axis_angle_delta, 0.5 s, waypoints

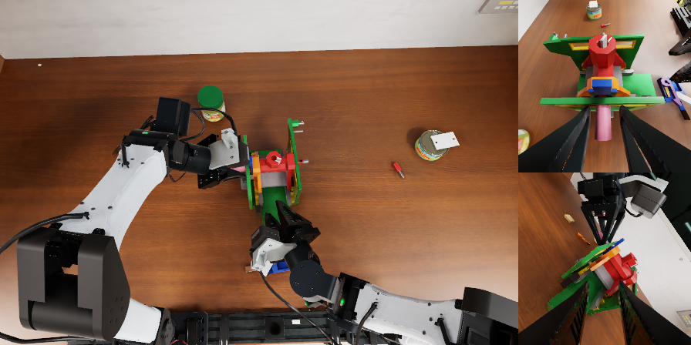R 231 -3 131, 90 38 -22, 41 -55 73, 39. L 334 72 129, 8 -73 -67, -100 -7 -4, 37. Camera 67 31 785, 36 0 -93, -2 -100 -1

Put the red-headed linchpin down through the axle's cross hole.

right position: 0.9 -1.5 7.1; rotation: 0.26 0.85 -0.47 5.0; gripper: 4.0
left position: -0.3 2.3 2.4; rotation: 0.05 -1.00 -0.04 4.0; gripper: 3.8
